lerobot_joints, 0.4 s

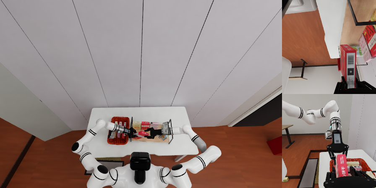R joints 31 58 -122 -93 -28 -56 94, 304 -59 344, 5 92 -39, 100 -5 2, 41. L joints -40 -71 -72 -87 -122 72 61, 311 22 309, -7 -82 -57, 100 -8 0, 20. Camera -67 15 1344, 62 -3 -78, -1 -100 3
{"right_j1.pos": 31.3, "right_j2.pos": 58.3, "right_j3.pos": -122.3, "right_j4.pos": -93.5, "right_j5.pos": -28.4, "right_j6.pos": -56.1, "right_j7.pos": 94.3, "right_grip.pos": 66, "left_j1.pos": -40.0, "left_j2.pos": -71.1, "left_j3.pos": -72.2, "left_j4.pos": -87.3, "left_j5.pos": -121.6, "left_j6.pos": 71.9, "left_j7.pos": 60.8, "left_grip.pos": 32}

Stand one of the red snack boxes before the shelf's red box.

{"right_j1.pos": 32.7, "right_j2.pos": 59.7, "right_j3.pos": -123.5, "right_j4.pos": -94.2, "right_j5.pos": -29.5, "right_j6.pos": -53.8, "right_j7.pos": 95.3, "right_grip.pos": 26, "left_j1.pos": -40.0, "left_j2.pos": -71.1, "left_j3.pos": -72.2, "left_j4.pos": -87.3, "left_j5.pos": -121.7, "left_j6.pos": 71.9, "left_j7.pos": 60.8, "left_grip.pos": 25}
